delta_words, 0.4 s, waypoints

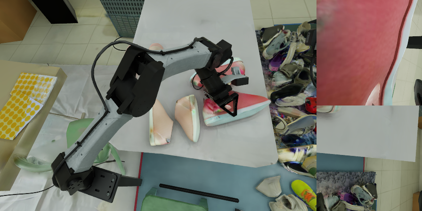R 417 435 412, -38 62 69, 2 -74 67, 95. L 164 555 249, 47 68 -56, 17 -69 -71, 90. Camera 630, -13 89 44, 99 15 0

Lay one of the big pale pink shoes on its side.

R right 0 tipaway 0 open 1 L left 20 up 54 away 36 tipaway 5 tipright 2 open 1
